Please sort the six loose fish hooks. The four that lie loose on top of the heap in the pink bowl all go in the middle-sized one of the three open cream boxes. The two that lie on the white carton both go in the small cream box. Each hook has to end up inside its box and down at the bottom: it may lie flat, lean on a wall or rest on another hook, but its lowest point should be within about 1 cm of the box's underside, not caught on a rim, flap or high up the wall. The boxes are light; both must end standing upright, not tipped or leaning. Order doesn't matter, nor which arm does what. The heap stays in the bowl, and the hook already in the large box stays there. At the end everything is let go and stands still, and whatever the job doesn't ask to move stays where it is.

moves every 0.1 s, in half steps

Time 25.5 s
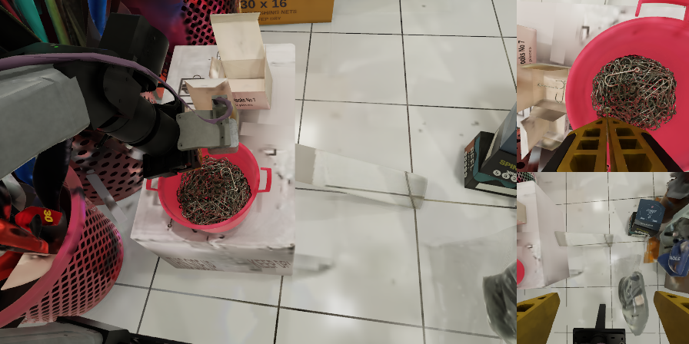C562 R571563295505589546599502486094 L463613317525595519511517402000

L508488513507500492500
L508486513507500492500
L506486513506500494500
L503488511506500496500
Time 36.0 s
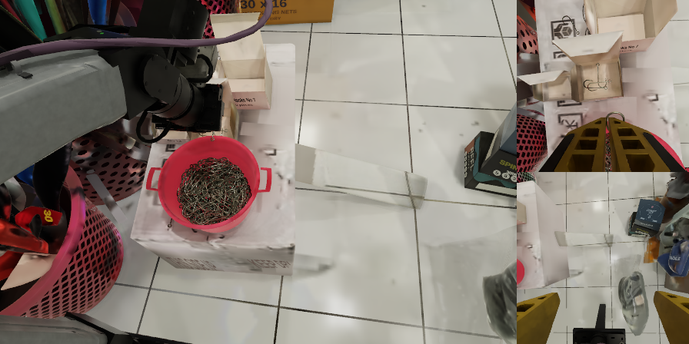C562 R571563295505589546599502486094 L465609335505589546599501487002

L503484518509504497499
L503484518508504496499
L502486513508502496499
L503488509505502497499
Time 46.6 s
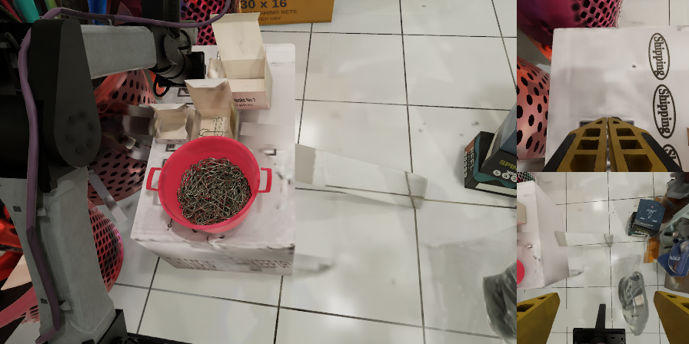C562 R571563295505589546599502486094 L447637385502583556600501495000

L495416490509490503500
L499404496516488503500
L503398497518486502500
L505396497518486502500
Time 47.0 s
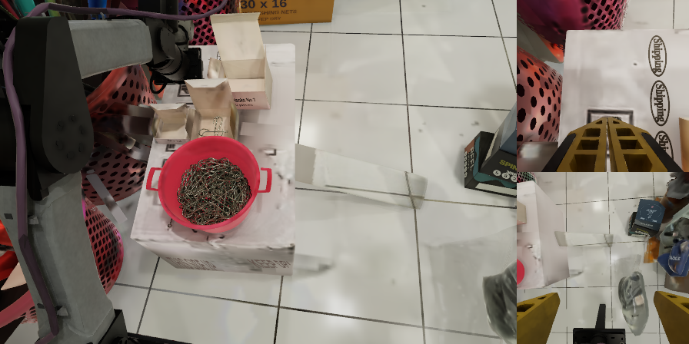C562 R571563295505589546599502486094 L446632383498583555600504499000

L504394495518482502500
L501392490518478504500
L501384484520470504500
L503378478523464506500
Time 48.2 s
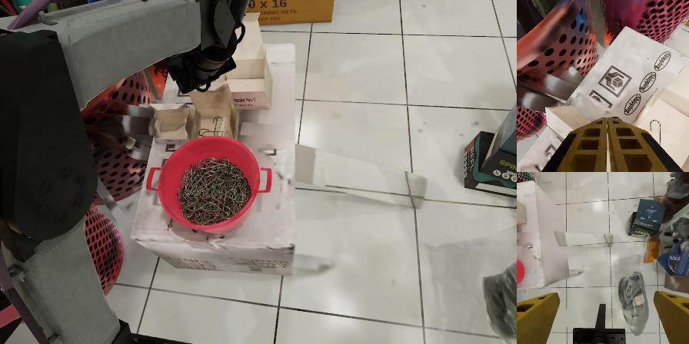C562 R571563295505589546599502486094 L455611360456578545579509561000

L491444394518400451500
L494468397524394428500
L473498422535404419500
L461518447542418417500
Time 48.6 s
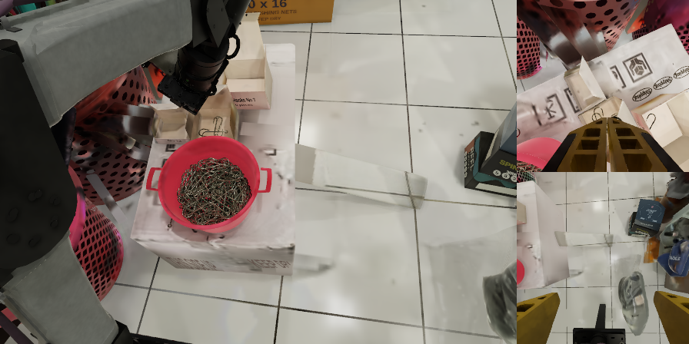C562 R571563295505589546599502486094 L454612346462587532543486589000

L452522467533440444500
L463514484526462466500
L489490503521482482500
L503476503518492489500
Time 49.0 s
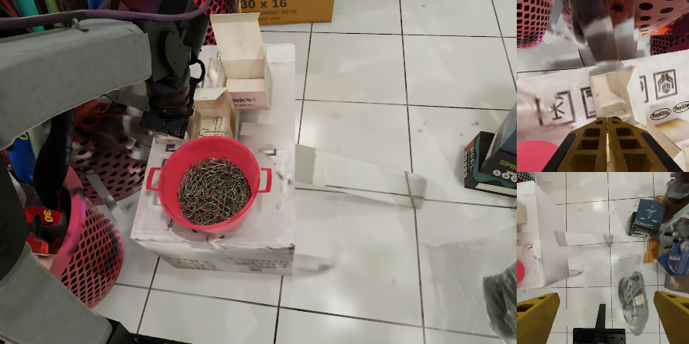C562 R571563295505589546599502486094 L446620341469590529521476595000

L504464508517494493500
L503460505515496494500
L499464502512496496500
L500464500512496496500
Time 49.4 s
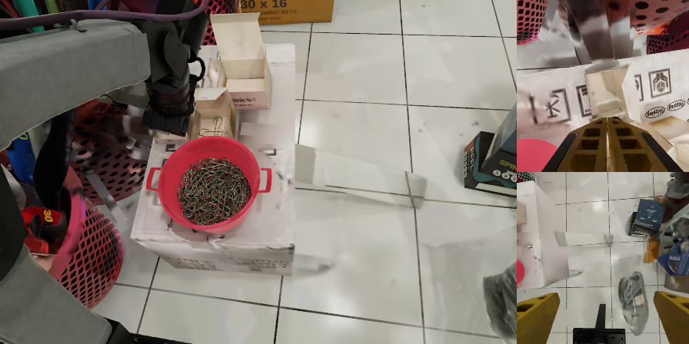C562 R571563295505589546599502486094 L447618342471590532520473594000

L500468500511496497500
L501480498507498498500
L499496497
L497504497
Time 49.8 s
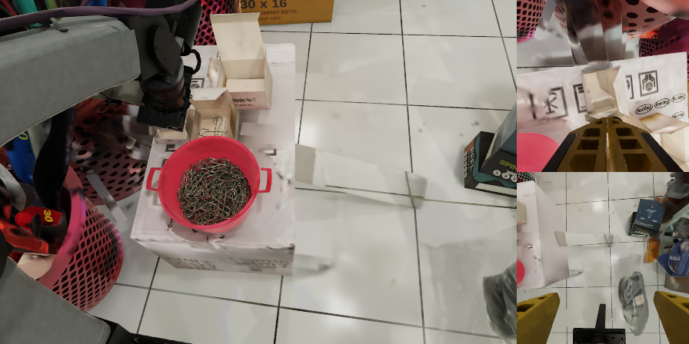C562 R571563295505589546599502486094 L447615342472589536518468593000

L498504499
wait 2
L499498504503502499500
L497494508505504497500
L483506507513510494500
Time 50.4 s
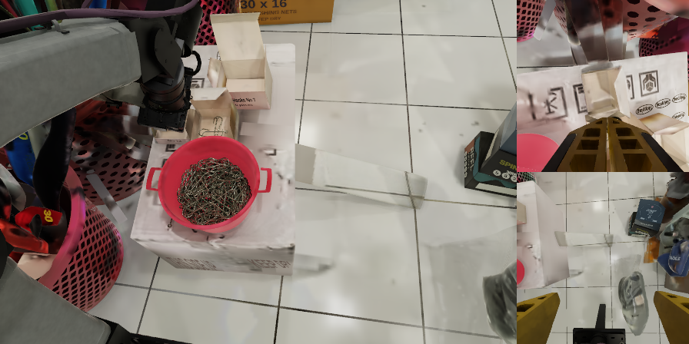C562 R571563295505589546599502486094 L447615342472589537519468593000

L470516503520512490500
L464526501520512490500
L473526510520512490500
L489524522520514492500
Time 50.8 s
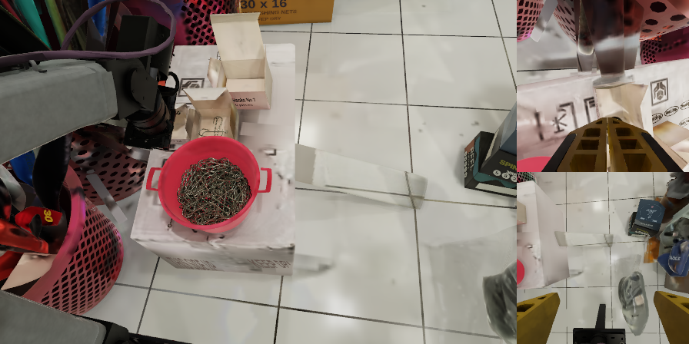C562 R571563295505589546599502486094 L440621339476588541518463591000

L491524520517512493500
L496524526515510494500
L500526532514506496500
L508526534509506499500
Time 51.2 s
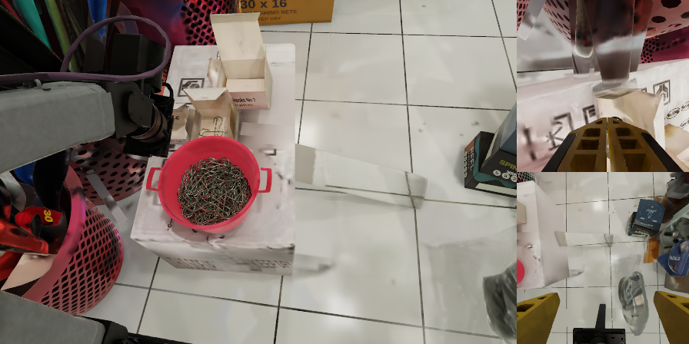C562 R571563295505589546599502486094 L439626340479586547519457588000

L510538527
L508532515498506499514
L506518508498506499508
L503508505498504499506
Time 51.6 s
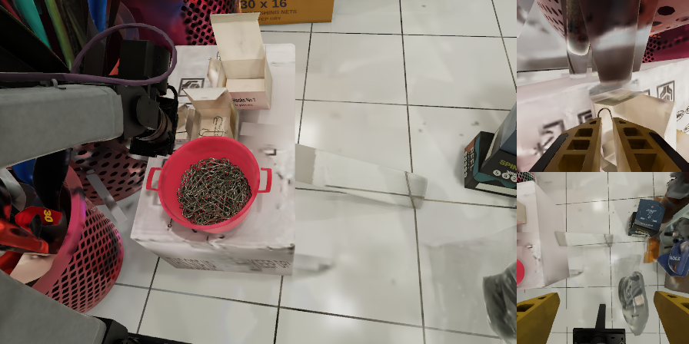C562 R571563295505589546599502486094 L439630342479586547519457588010

L505508504
L505508504
L505508504
L503508505
L503506505
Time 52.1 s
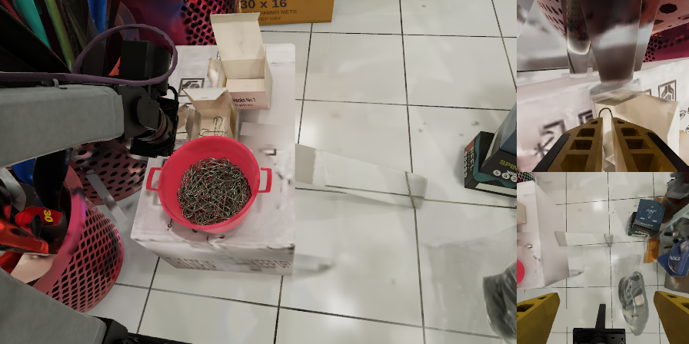C562 R571563295505589546599502486094 L439630342480587546520458588008

L503504505
L503498505
L502496507
L502496507
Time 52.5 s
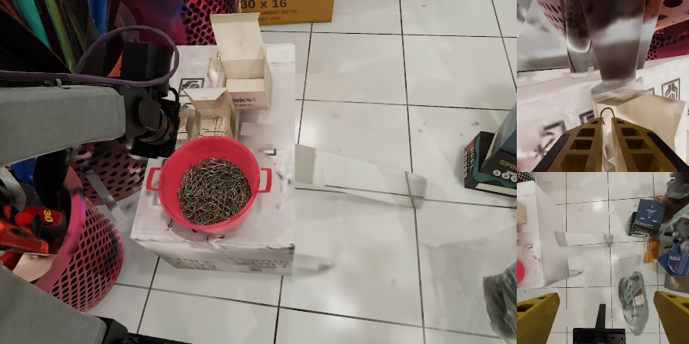C562 R571563295505589546599502486094 L440631342480587545521458588008

L500496506
L501496504
L501496504
L501496503
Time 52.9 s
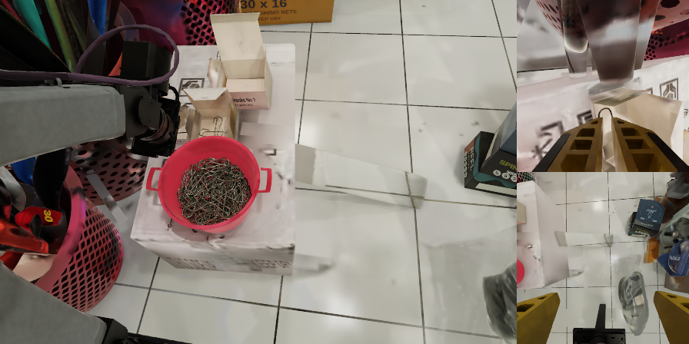C562 R571563295505589546599502486094 L440631342480587546521458588008

hold
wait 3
L497488491497500501500
L496476482495500503500
L497462476495504503500
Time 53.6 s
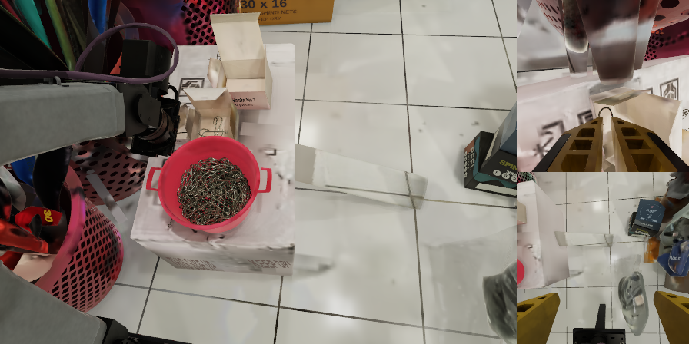C562 R571563295505589546599502486094 L440630342480587545521459589008

L499448472499506504500
L502446469499510504507
L503452465496512505507
L509452448487530513500
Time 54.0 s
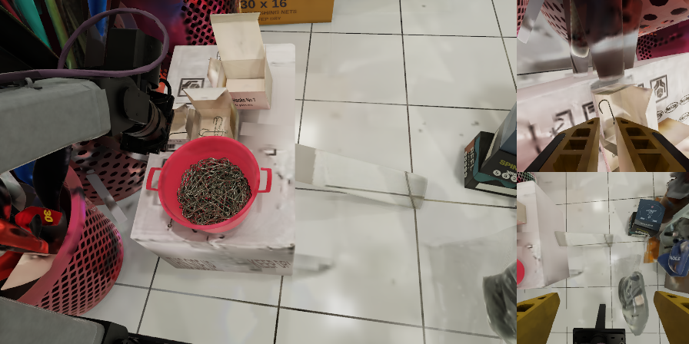C562 R571563295505589546599502486094 L439623339480587546524459588014

L514444433484546518500
L518434420485570527500
L521432412485588533500
L521452399489612540500
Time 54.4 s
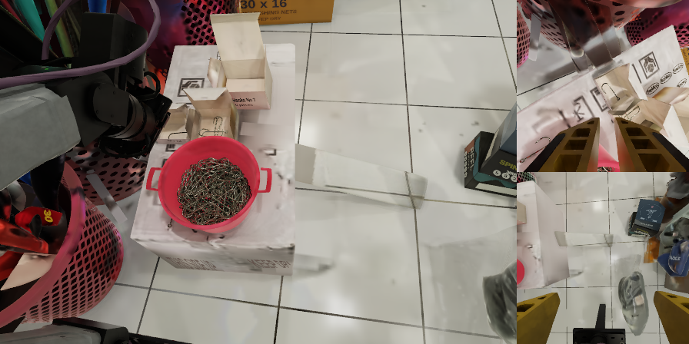C562 R571563295505589546599502486094 L442610331486585550556465575014

L520474389488628549500
L518494382498640552500
L521500387509648549500
L524514388522652541500
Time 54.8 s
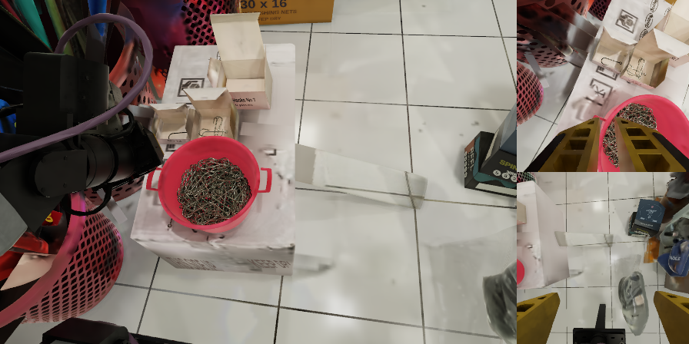C562 R571563295505589546599502486094 L444606314502582557595481524014

L528524391529654533500
L529538400535644527500
L533548408538638519500
L528576429532608513500
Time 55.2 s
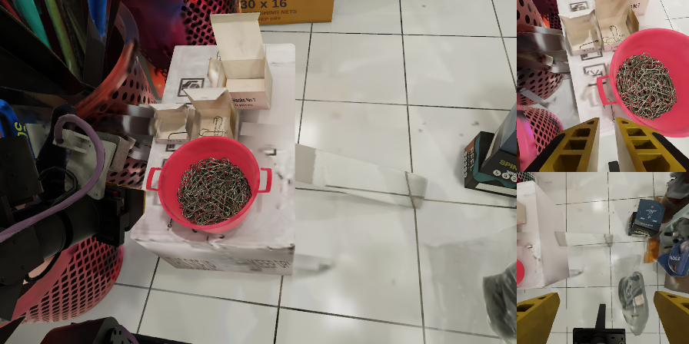C562 R571563295505589546599502486094 L441611300524575561594497466014

L521598450527584509500
L527590465513552500500
L528564480504528495500
L522522499508514496500
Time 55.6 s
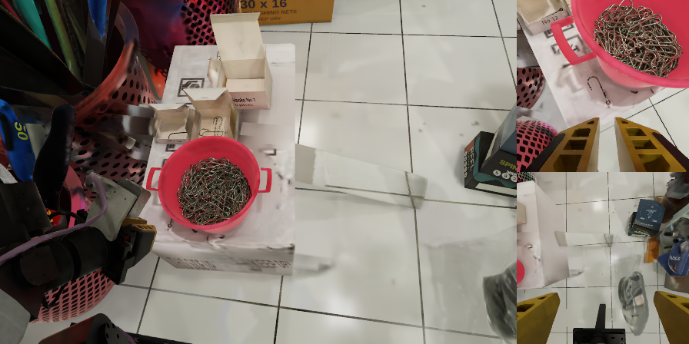C562 R571563295505589546599502486094 L442626294536576554585497447014

L517504506510508495500
L514502503508506494500
L515504499504506493500
L516504495504506493500
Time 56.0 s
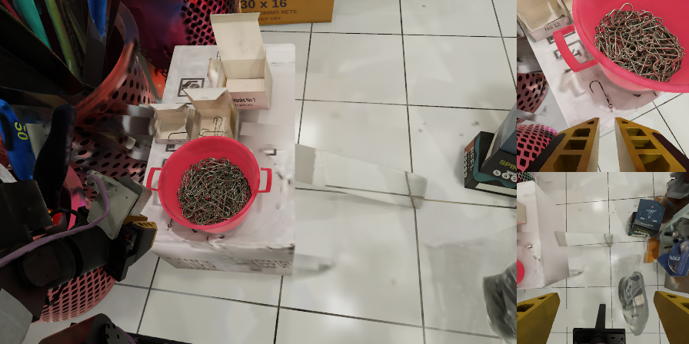C562 R571563295505589546599502486094 L442625295536575555584500446014

L517506493503506492500
L515504494502504494500
L509500499
L504498501
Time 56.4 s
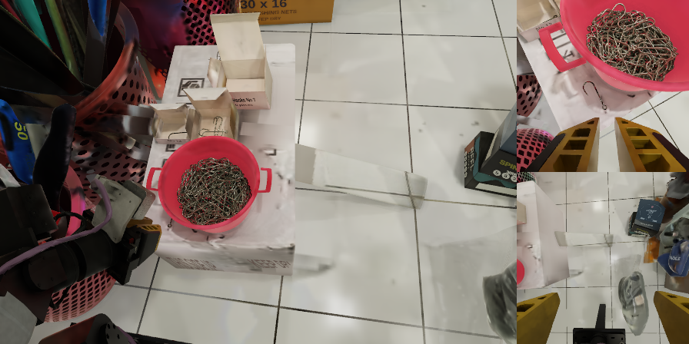C562 R571563295505589546599502486094 L443626294539574555583498444014

hold
hold
hold
hold
L499506510504498501500
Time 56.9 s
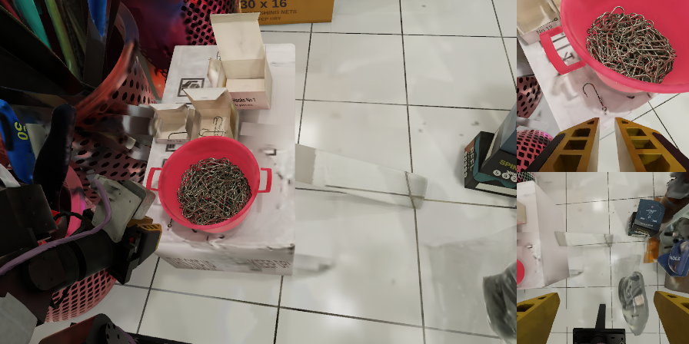C562 R571563295505589546599502486094 L444626294540573555583498444014

L497510522510496501500
L501526530513496500500
L503538537513494500500
L504538531507496498500
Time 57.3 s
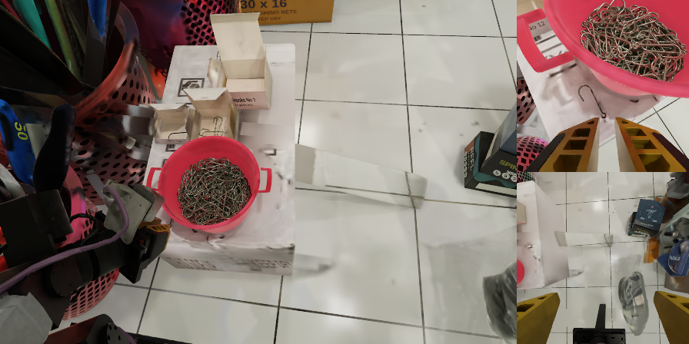C562 R571563295505589546599502486094 L446632296542571556582498442014

L500530525506494500500
L491516520503492503500
L491514508501494504500
L491512503498494506500
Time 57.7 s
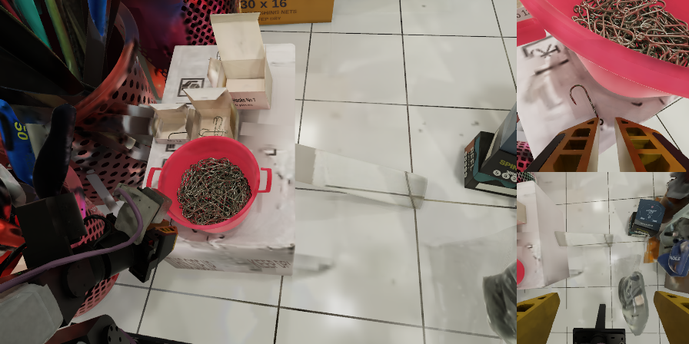C562 R571563295505589546599502486094 L447636297543571556582496442014

L491516497494494504500
L491518495492492504500
L491518497492492504500
L490524492490492505500
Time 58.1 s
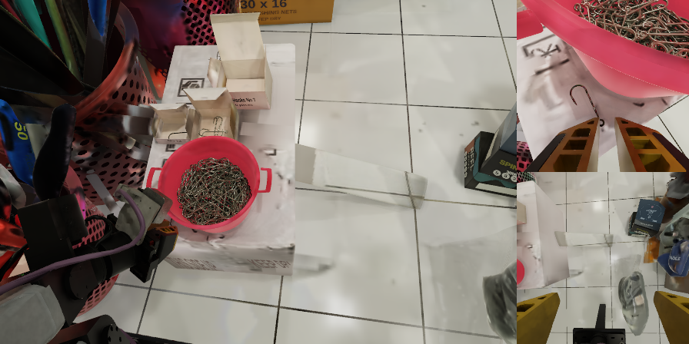C562 R571563295505589546599502486094 L447637297542570557582497443014

L492532485486492504500
L492532480486492504500
L493532477484492503500
L491532476482492504486
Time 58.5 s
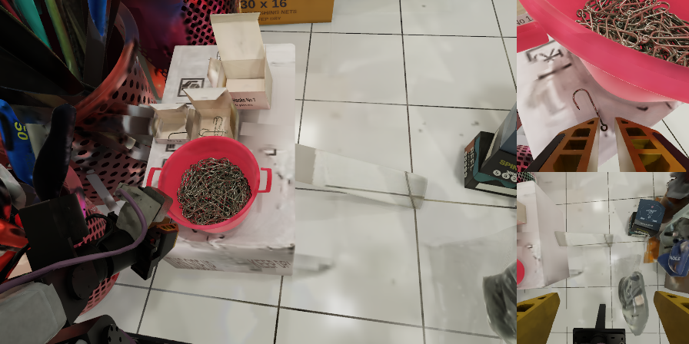C562 R571563295505589546599502486094 L447637298542569559582499442014

L491530476482492504486
L496534469478492503500
L497538463476492503500
L497516476483494501500
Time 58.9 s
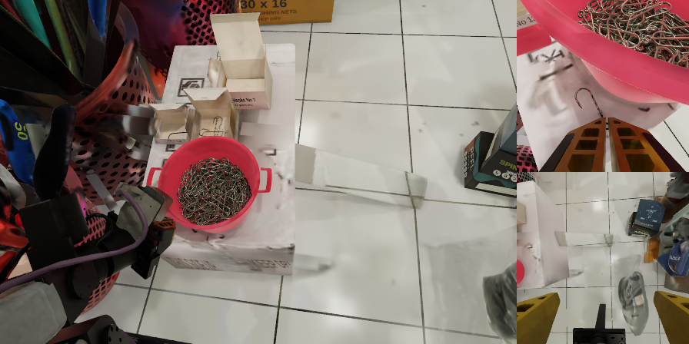C562 R571563295505589546599502486094 L447637299542569559582499442002

L497492489490496499500
L497490484487496500499
L496488482485498499499
L492478472485498499499
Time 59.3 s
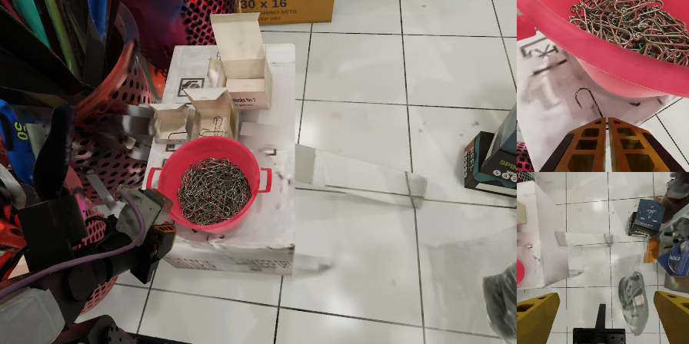C562 R571563295505589546599502486094 L447636296543571556582496442002

L489468463484498497499
L477448454482488496499
L473438449479480493499
L460426461471450486499
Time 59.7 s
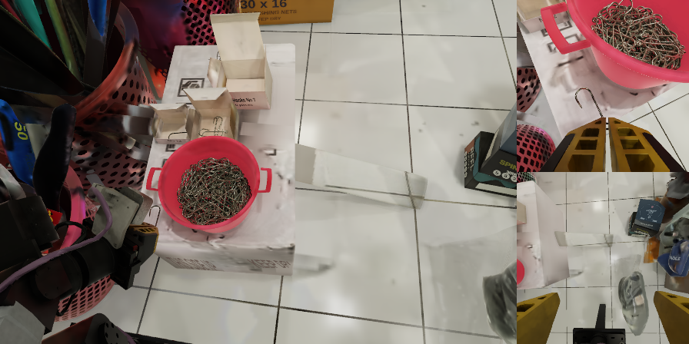C562 R571563295505589546599502486094 L443629293538572558586495449002

L451420475465424480499
L462404525466402463499
L470392572470386452499
L499404599478404453499
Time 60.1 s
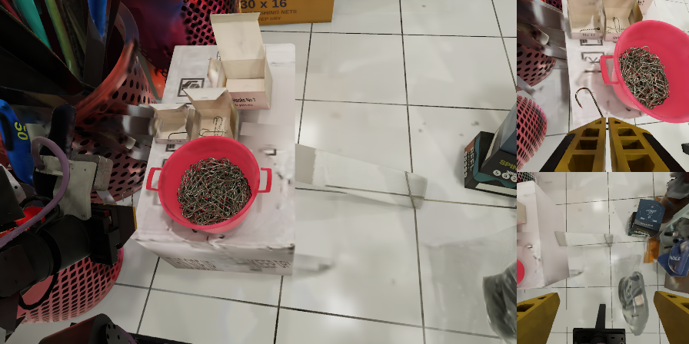C562 R571563295505589546599502486094 L440611297527574561596477485002

L509416613485418457499
L503444587492442474499
L495458559500464487499
L485472533505476497499
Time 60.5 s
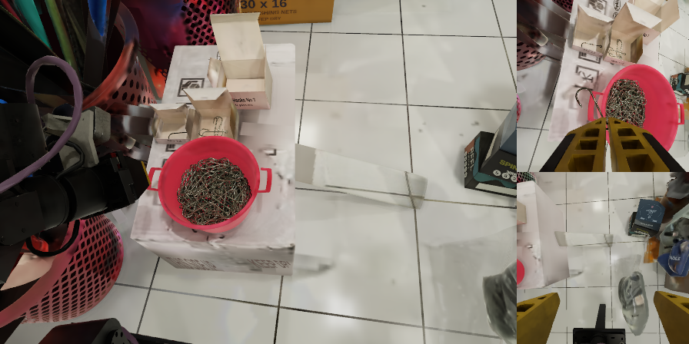C562 R571563295505589546599502486094 L444606307526577559592462508002

L482472523508484503499
L483474520507488504499
L485474520509490505499
L485474518508492507499
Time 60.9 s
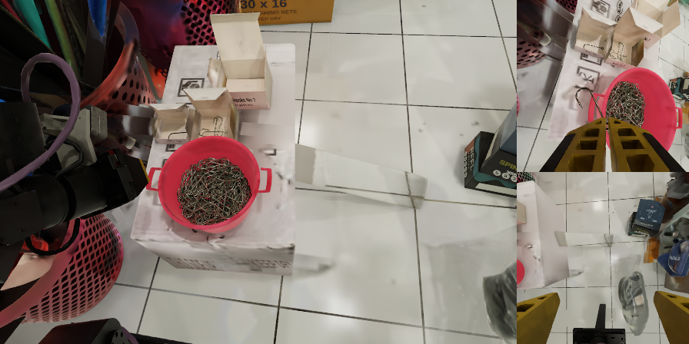C562 R571563295505589546599502486094 L444606308526576559592461510002

L485474518508492507499
L486478516506494506499
L491488510503496503499
L494498504
